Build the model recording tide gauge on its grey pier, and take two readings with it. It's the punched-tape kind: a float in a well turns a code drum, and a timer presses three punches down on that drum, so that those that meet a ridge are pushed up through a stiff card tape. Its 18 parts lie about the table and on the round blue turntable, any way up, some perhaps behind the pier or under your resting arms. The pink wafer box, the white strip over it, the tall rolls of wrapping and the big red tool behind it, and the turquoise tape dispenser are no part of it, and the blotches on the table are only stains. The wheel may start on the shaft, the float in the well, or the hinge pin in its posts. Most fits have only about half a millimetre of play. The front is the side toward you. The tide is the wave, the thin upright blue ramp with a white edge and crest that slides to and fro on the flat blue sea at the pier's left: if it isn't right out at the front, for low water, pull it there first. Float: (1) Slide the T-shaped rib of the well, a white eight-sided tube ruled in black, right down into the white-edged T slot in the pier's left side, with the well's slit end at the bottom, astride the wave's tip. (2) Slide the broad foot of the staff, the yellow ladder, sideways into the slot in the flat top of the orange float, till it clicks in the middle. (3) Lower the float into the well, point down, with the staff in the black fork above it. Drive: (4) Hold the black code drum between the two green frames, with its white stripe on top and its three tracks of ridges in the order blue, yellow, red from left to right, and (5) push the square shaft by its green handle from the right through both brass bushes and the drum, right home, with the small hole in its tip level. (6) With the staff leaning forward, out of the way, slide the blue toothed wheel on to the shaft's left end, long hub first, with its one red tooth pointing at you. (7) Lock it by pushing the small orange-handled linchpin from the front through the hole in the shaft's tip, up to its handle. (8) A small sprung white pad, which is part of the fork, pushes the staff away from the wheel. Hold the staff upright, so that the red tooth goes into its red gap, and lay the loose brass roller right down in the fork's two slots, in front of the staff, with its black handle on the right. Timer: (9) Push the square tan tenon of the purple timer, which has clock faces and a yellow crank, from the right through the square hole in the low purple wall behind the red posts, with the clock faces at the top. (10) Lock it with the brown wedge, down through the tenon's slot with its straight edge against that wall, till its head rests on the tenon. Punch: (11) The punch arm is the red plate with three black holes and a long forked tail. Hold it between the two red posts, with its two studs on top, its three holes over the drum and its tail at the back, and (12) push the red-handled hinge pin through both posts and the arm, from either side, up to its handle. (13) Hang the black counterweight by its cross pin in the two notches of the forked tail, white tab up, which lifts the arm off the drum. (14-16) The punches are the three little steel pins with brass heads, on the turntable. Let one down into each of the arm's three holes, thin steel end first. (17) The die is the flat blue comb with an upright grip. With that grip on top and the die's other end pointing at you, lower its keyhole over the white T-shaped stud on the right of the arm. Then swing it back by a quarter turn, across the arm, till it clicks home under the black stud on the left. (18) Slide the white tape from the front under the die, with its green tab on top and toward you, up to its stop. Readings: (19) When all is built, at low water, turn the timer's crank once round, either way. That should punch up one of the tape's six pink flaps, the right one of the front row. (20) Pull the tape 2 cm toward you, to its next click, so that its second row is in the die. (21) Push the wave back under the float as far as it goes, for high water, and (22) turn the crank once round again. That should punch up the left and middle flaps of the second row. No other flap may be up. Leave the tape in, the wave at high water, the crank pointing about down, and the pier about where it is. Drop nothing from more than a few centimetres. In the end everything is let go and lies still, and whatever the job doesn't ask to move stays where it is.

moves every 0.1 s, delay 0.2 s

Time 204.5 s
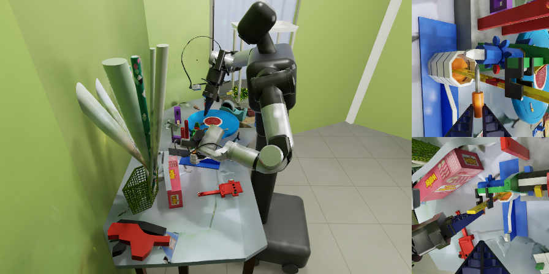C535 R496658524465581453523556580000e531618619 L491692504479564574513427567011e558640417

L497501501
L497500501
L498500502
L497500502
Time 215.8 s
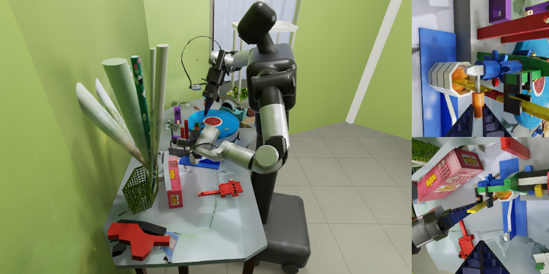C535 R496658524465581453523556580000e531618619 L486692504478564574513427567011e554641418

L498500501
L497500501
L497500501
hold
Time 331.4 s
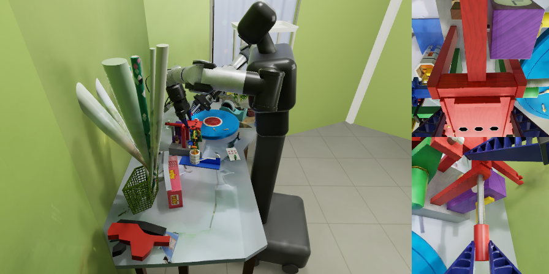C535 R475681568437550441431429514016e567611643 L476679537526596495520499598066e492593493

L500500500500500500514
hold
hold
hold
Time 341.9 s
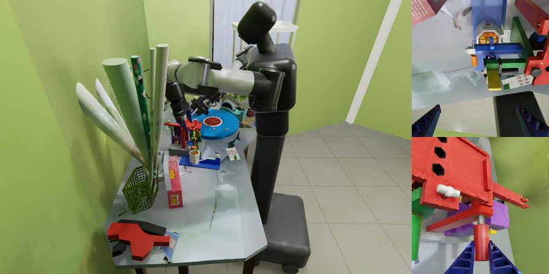C535 R472681554437550441431429514016e561620638 L478663506527596495520499598082e491580459

R499501495
R500501498
R500500500
hold
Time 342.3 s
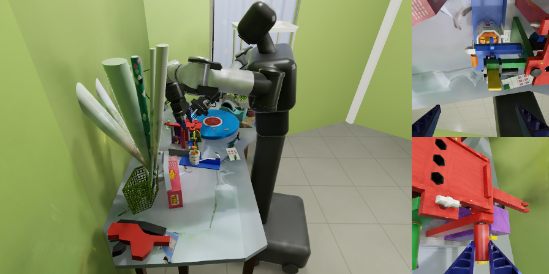C535 R471680552437550441431429514016e560621638 L478663506527596495520499598082e491580459

hold
R499501499
R498501497500499500490
R498501497
R500500500
R500500500
hold
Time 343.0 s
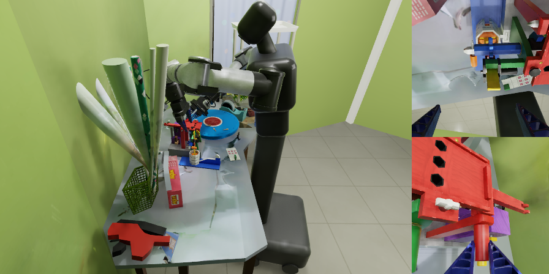C535 R471680551437550440431429514016e559621637 L478663506527596495520499598082e491580458

hold
R500500500500500500517 L499499500503500503500
R500500500500500500517 L497498500505499506500
R503497504500500500513 L497496500507499508500
R506494509 L497494500509499509500
R506495509 L498495500507499507500
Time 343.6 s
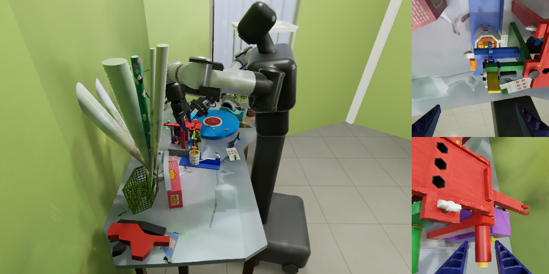C535 R472680552438550440431429514031e560620638 L476663506518598504518493598082e493578451

R506494508 L499496500506499507500
R507493509 L498496500507499508500
R508492510 L498495500508500507500
R506494508 L499497500506500505500
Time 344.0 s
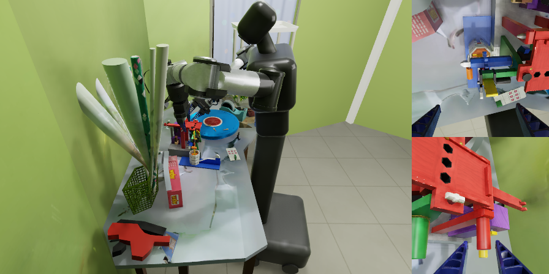C535 R475678554438550440431429514031e563617640 L475661505508599513517486598082e497575442

R502497505 L498496499508499508500
R499499503 L496494500511498512500
R498499502 L497494499512498513500
R498499502 L498494499513498513500
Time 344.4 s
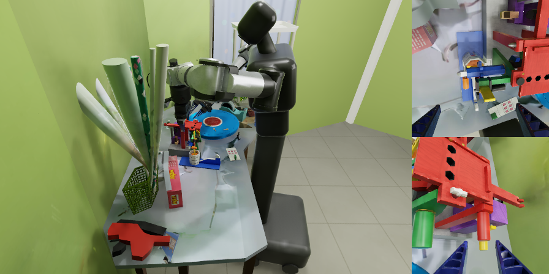C535 R477676556438550439430430514031e565615641 L473659505494597525518476595082e504574432

R498499502 L498494498513498513500
R498499502 L498495498512498512500
R498499502 L501498499506499506500
L501498499506499506500
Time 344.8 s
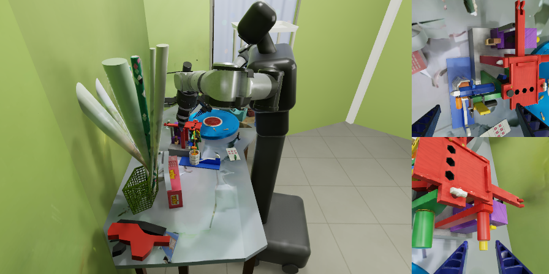C535 R477676556438550440430429514031e565615641 L470656504474587542521462590082e514573420

L497496499509499510500
L500498497507499507500
L500498499507499506500
L498497499508498507500
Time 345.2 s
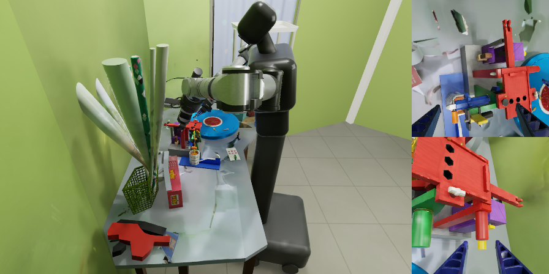C535 R476676556437550440431429514031e565615641 L469655504465579550524456586082e521574414

L500499498507498507500
L501499499505499505500
L501499499504500504500
L499498499505499505500
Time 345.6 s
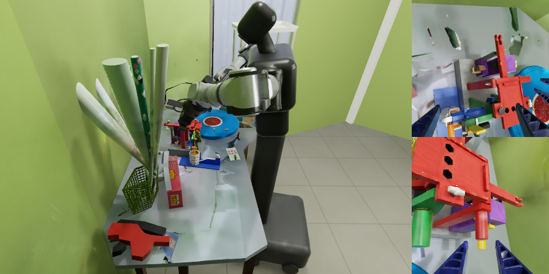C535 R476676556437550440431429514031e565615641 L468653503456569557527450582082e526574411

L500499499505499504500
L500499499505499504500
L499499499504499504500
L500499499504500505500
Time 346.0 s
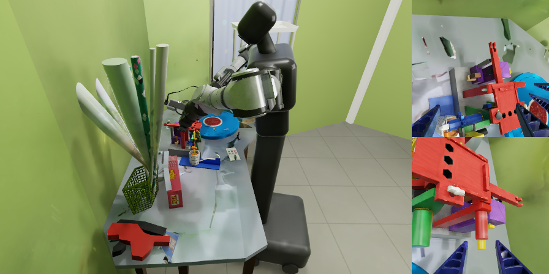C535 R476676556437550440431429514031e565615641 L467652503449561561530446579082e529575409

L499497499505499505500
L499499499505499505500
L499498500505499505500
L500500499503500503500
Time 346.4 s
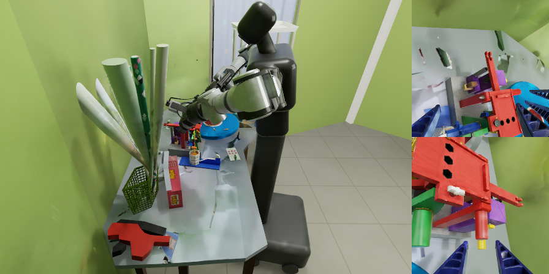C535 R476676556437550440431429514031e565615641 L466651503444552564533443575082e531575408

L499499499503500503500
L497497498504499505500
L497499498503498504500
hold
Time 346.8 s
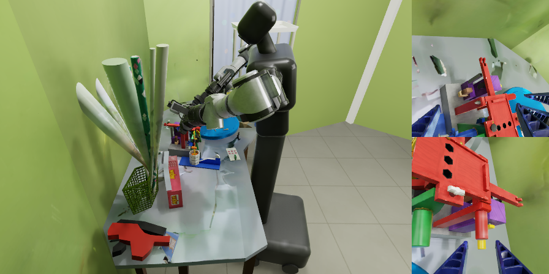C535 R476676556437550440431429514031e565615641 L466650502441545567537441572082e531576408

hold
hold
hold
R496500503500502500500e500503499
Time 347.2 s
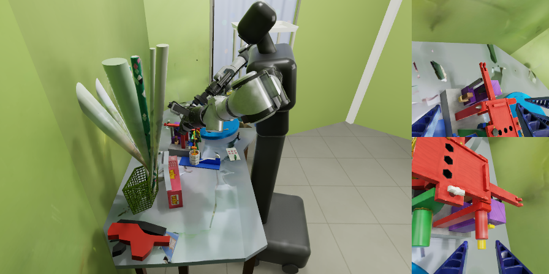C535 R476676556437550440431429514031e565615641 L466650502440544567537441572082e531577408

R483498511501507501500e500508497
R467496523501513503500e499515494
R454492538500520504500e500521491
R447490556499528503500e501526488
R447489575497534503500e503530486
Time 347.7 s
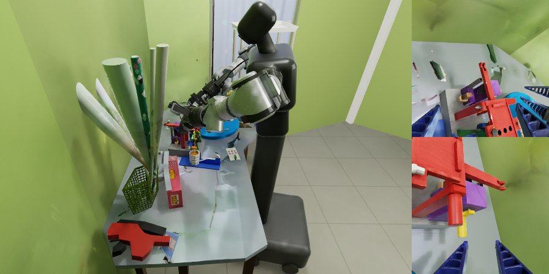C535 R463674566426548453437426525031e565621639 L466650502440544567536441572082e531577408

R456491594495540502500e506531483
R473497611492545500500e509532481
R496506619490547499500e511531480
R520517621490548497500e513529479
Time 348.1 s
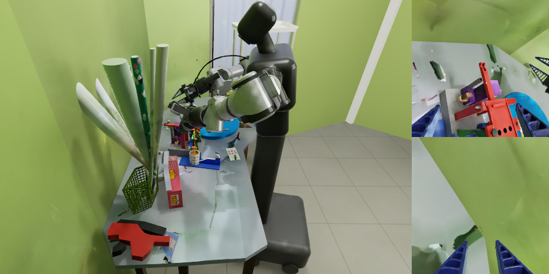C535 R445670604410544499464428560031e567633632 L466650502440544567536441572082e531577408

R541527612489546496500e513526479
R556532596489542495500e514522481
R561534576490536495500e512517483
R553528552493528496500e509513487
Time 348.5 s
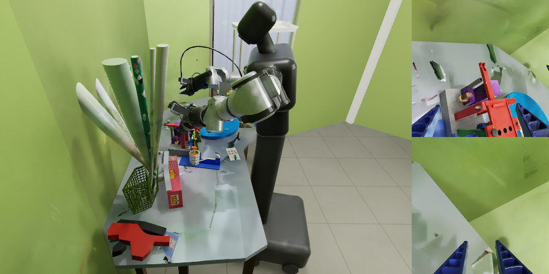C535 R460679651429552548509440579031e571643624 L466650502440544567536441572082e531577408

R534519528496516497500e505507492
R513508509498506499500e502503497
R503502501
hold
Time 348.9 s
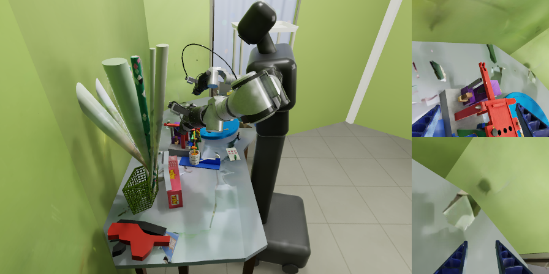C535 R474686666446558561529444578031e574647620 L466650502440544567536441572082e531577408

hold
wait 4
R501499503e500500500
R503493513500504501500e498500500
R508487526499509502500e494499500
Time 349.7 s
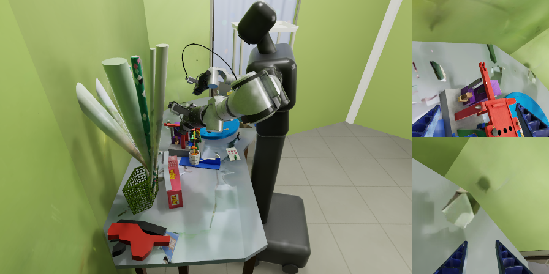C535 R474686666446558561529444578031e574647620 L466650502440544567536441572082e531577408

R513481538498513503500e491499499
R520479546496517504500e490499499
R528480549494520505500e488499498
R535484549492521505500e488499498
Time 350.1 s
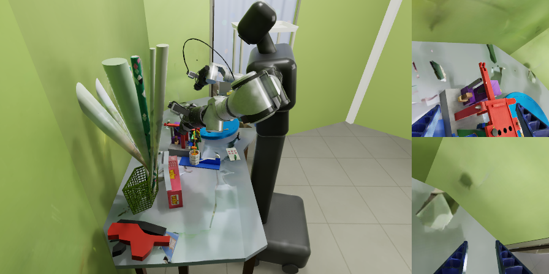C535 R480679680456558568545448573031e571647620 L466650502440544567536441572082e531577408

R542491545490522505500e487499498
R546499538487523506500e487499497
R548508528485522506500e487499497
R548516518483521506500e488499496
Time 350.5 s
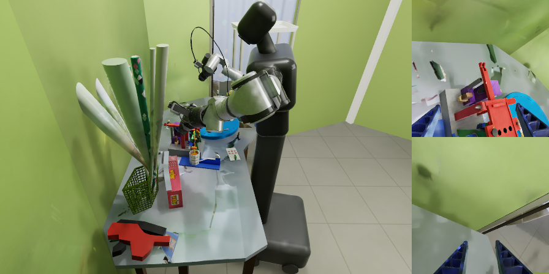C535 R497675699474565571570462561031e566646619 L466650502440544567536441572082e531577408

R545522508481519506500e489499496
R538526499481516507500e490499496
R531528492482514507500e491500496
R524527487483511506500e492500496
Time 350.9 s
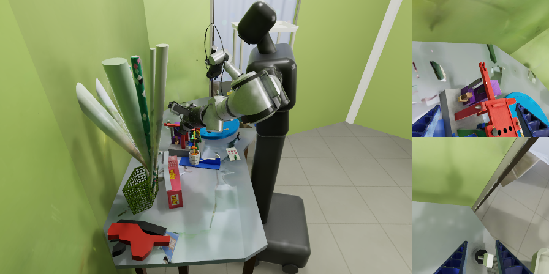C535 R515683703485580558587483546031e561646617 L466650502440544567536441572082e531577408

R517523486486509505500e493499497
R511518488489506504500e495499498
R506511492493503503500e497499499
R502504497497501501500e499500500
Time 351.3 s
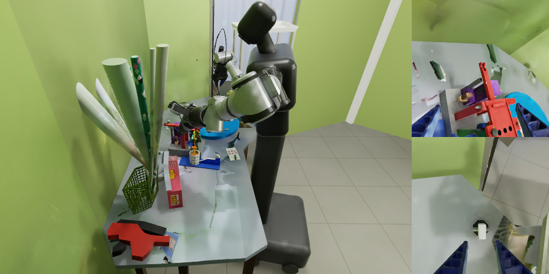C535 R523693697485590541593499536031e558646616 L466650502440544567536441572082e531577408

hold
hold
hold
hold
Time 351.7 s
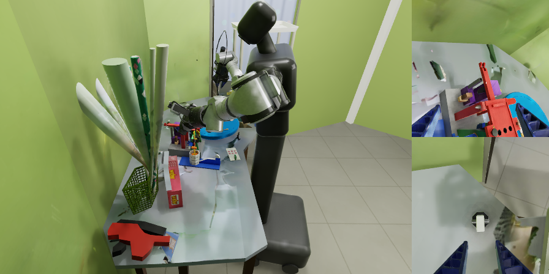C535 R524694697485591539594500535031e558646616 L466650502440544567536441572082e531577408

R498503502
R498508503
R498511504
R498513505
R498510504
R499509504
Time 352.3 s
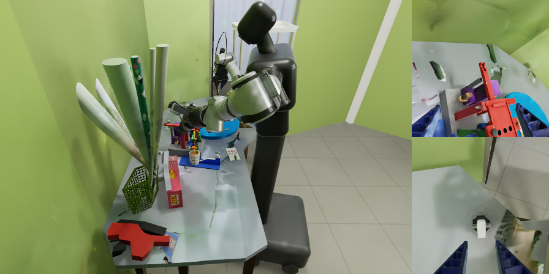C535 R523698698485591540593500536031e558646617 L466650502440544567536441572082e531577408

R498510505
R498511504
R499509504
R500506503
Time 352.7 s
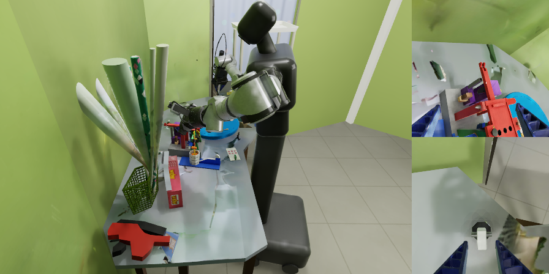C535 R522702700485591539593500536031e558645617 L466650502440544567536441572082e531577408

R499505502
R499503501
hold
R501499501500500501468
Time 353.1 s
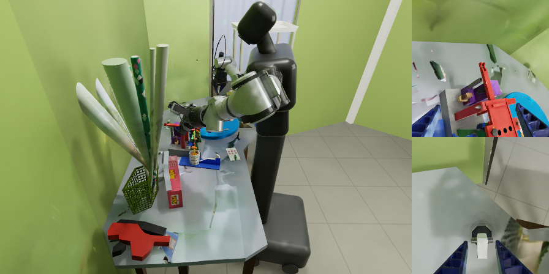C535 R522704701485591539593500536031e557644618 L466650502440544567536441572082e531577408

R501499501500500501468
R501500501500500500483
R501500501500500500491
R501500501500500500491
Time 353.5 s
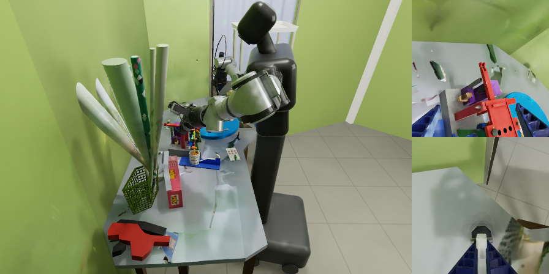C535 R522704701485591539593501536010e558644618 L466650502440544567536441572082e531577408

R500500500500500500491
R500490500
R500481500
R499468503
R498462503
R497460503
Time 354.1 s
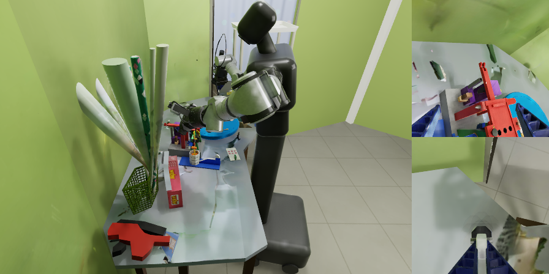C535 R522698700485591538593500536010e557643619 L466650502440544567536441572082e531577408

R497461502
R498476501
R498491502
hold
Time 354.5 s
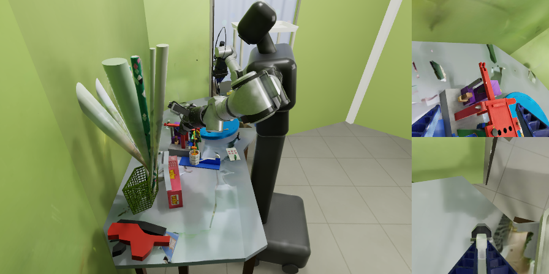C535 R522684701485591539593501536010e556640622 L466650502440544567536441572082e531577408

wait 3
R495499499e499501499
R484498494501497501490e496500497
R467497487501493502490e492500495
R448496478500489504490e487498494
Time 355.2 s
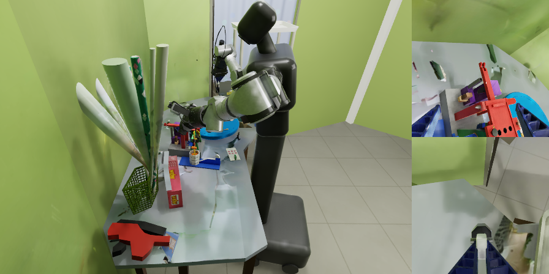C535 R520684700484591539593500537010e554640621 L466650502440544567536441572082e531577408

R435494469500487504490e483497492
R426493458500484504490e480496490
R418490447500481505490e478495488
R414488436500480505490e476494486
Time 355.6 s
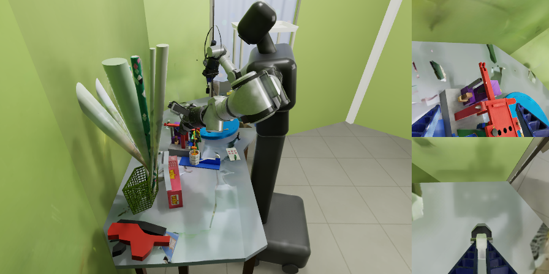C535 R494682688472589535584505554010e548639618 L466650502440544567536441572082e531577408

R413486424500478505490e475492484
R416485413500477505490e474491482
R424484404500476504490e474490480
R433484395500475503490e475489479
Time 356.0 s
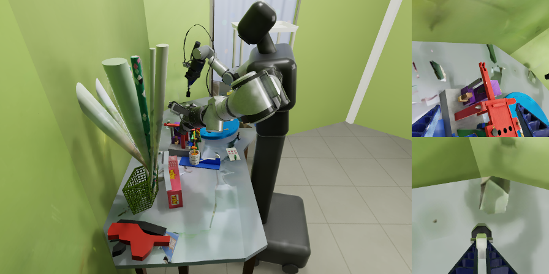C535 R459676658456586524564511576010e538636612 L466650502440544567536441572082e531577408

R443485390500476503490e476488478
R456488389501476502490e478488477
R469491391502477501490e479487477
R480493395503478500490e481486477
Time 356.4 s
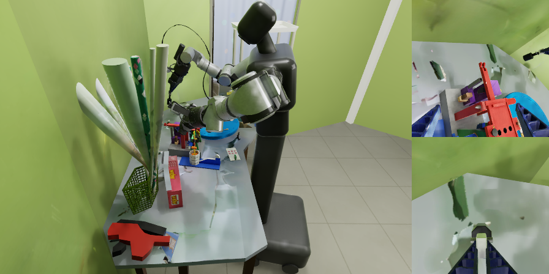C535 R435670613447584507532513594010e529631603 L466650502440544567536441572082e531577408

R490497402503479499491e483486477
R499501411504481498490e485486478
R506504422505484497490e487487479
R510505434505486498490e490489481
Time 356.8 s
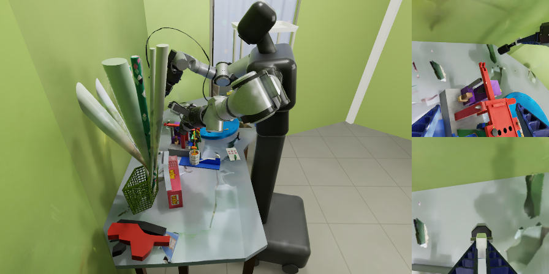C535 R430669572448585494503509600010e522626594 L466650502440544567536441572082e531577408

R512507446504487498490e492491484
R513508456504489498491e494492487
R511506467504492498490e495493489
R509505477503495499490e496495491
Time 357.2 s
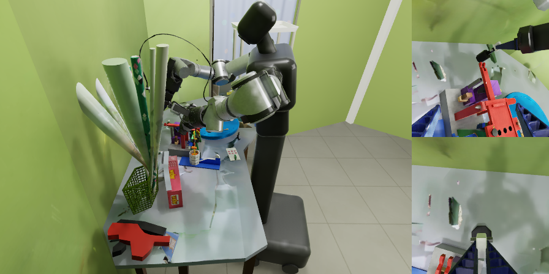C535 R434672549452587491485503599010e518622588 L466650502440544567536441572082e531577408

R505503487501497499491e498497495
R503501494e499499498
R500499497
R500500498
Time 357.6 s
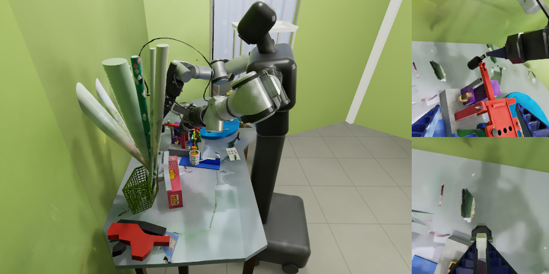C535 R437673543454588491480500598010e517621585 L466650502440544567536441572082e531577408

R500500498
R501500498
R501500498
hold
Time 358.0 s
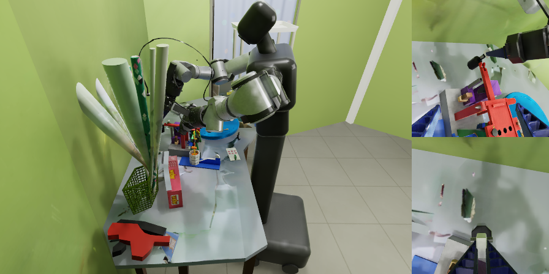C535 R437673542454588490480500598010e516619584 L466650502440544567536441572082e531577408

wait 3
R500500499500500497490
R499500499500500493491
R497499501501500495491
R498499502
hold
hold
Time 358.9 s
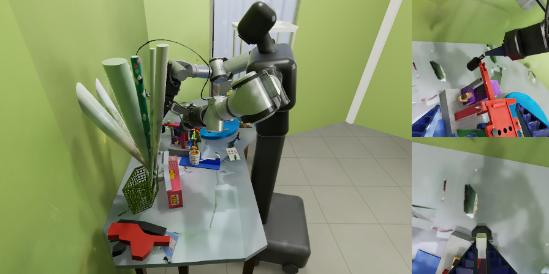C535 R436673542460591491479501598010e515617582 L466650502440544567536441572082e531577408

hold
R501499500
R503499500
R504499499
R503500500
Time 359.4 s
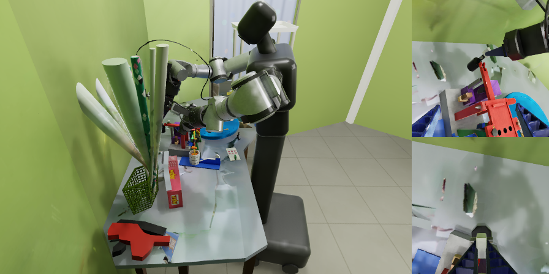C535 R437673542460591491479501598010e515617582 L466650502440544567536441572082e531577408

R502500500e500497508
R502501501e499496509
R501499501
R501499499
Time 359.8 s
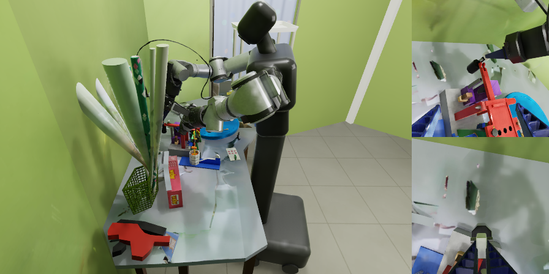C535 R438673541460591491480501598010e515617583 L466650502440544567536441572082e531577408

R500499498
hold
R500500499
Re499495506
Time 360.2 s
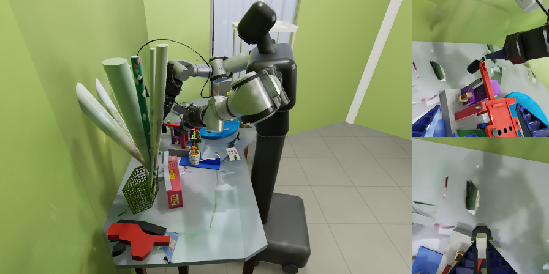C535 R439673541460591491479501598010e515616584 L466650502440544567536441572082e531577408

R501500500500503501491e499494505
R501499501500506501491
R502500500500507501490
R502500500501508500490
R502501500501508500490
